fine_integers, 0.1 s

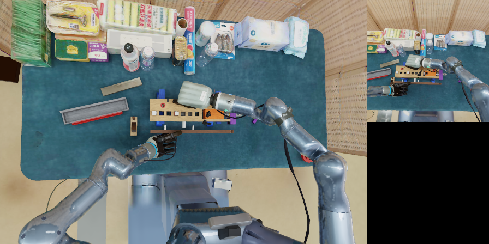R 447 89 161, -36 20 -91, 25 96 11, 0, tips -13 101 103, -34 106 135, -40 78 98, -55 78 85, -68 79 71. L 345 101 144, 50 -87 -1, 2 3 -100, 34, tips -6 96 119, 12 123 147, 17 79 86, 33 80 75, 51 81 70. Camera 352 246 948, 4 -20 -98, -1 -98 20
44726,8885,16130,-3208,-27211,-2202,0,-1270,10082,10304,-3371,10566,13481,-3969,7834,9846,-5453,7757,8456,-6831,7919,7076,34515,10051,14431,-4799,19386,-18977,3364,-567,9637,11896,1204,12275,14726,1670,7927,8640,3281,8022,7516,5118,8072,7049

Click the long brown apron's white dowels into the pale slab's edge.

44639,8899,15647,-3174,-27202,-2184,0,-1270,10082,10306,-3366,10545,13470,-3969,7834,9845,-5452,7757,8454,-6830,7919,7075,34506,10040,14434,-4822,19364,-19001,0,-562,9622,11926,1202,12195,14706,1669,7927,8639,3281,8022,7516,5115,8073,7041
